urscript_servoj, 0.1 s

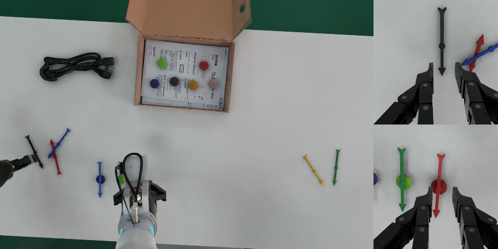R joints -65 115 76 44 -80 -72 156, 378 156 55, 8 12 -99, 7 -99 -12, 24. L joints 64 -54 -56 -25 60 78 -100, 428 449 48, 0 0 -100, 42 -91 0, 26. Camera 589 40 835, -7 0 -100, 2 -100 0
servoj([-1.1368, 2.0081, 1.3181, 0.7761, -1.4030, -1.2555, 2.7148]) # right
rq_move(193) # right
servoj([1.1155, -0.9403, -0.9793, -0.4317, 1.0396, 1.3677, -1.7372]) # left
rq_move(188) # left

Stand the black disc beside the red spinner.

servoj([-1.0896, 1.9533, 1.3133, 0.7769, -1.4447, -1.2319, 2.5861]) # right
rq_move(191) # right
rq_move(190) # left
